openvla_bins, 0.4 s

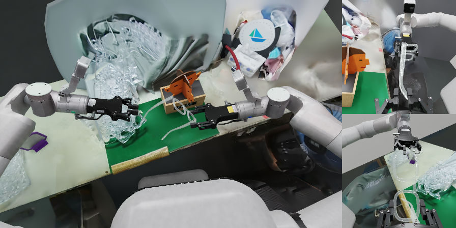R 76 15 609, -98 18 11, -6 -74 67, 46. L -116 -14 588, 97 9 23, 11 68 -72, 16. Camera 844, 0 -37 -93

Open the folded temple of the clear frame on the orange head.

133 120 124 156 135 130 0 129 128 128 128 128 128 60
